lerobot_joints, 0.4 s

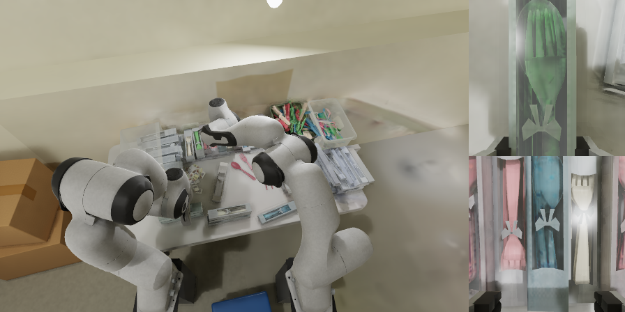R joints 25 51 7 -79 -7 129 68, 633 62 79, 0 -1 -100, 19 -98 1, 69. L joints -23 1 1 -172 -12 169 -66, 268 208 64, -9 -1 -100, 98 19 -9, 38. Camera -164 -18 1148, 55 1 -84, -1 -100 -2
{"right_j1.pos": 24.8, "right_j2.pos": 50.9, "right_j3.pos": 6.9, "right_j4.pos": -79.0, "right_j5.pos": -7.1, "right_j6.pos": 129.2, "right_j7.pos": 67.7, "right_grip.pos": 88, "left_j1.pos": -22.8, "left_j2.pos": 0.8, "left_j3.pos": 1.3, "left_j4.pos": -172.4, "left_j5.pos": -12.0, "left_j6.pos": 168.6, "left_j7.pos": -65.7, "left_grip.pos": 49}

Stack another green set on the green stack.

{"right_j1.pos": 24.7, "right_j2.pos": 50.5, "right_j3.pos": 7.1, "right_j4.pos": -79.8, "right_j5.pos": -7.0, "right_j6.pos": 129.5, "right_j7.pos": 67.4, "right_grip.pos": 89, "left_j1.pos": -22.4, "left_j2.pos": -0.2, "left_j3.pos": 1.3, "left_j4.pos": -172.9, "left_j5.pos": -11.9, "left_j6.pos": 168.4, "left_j7.pos": -65.6, "left_grip.pos": 0}
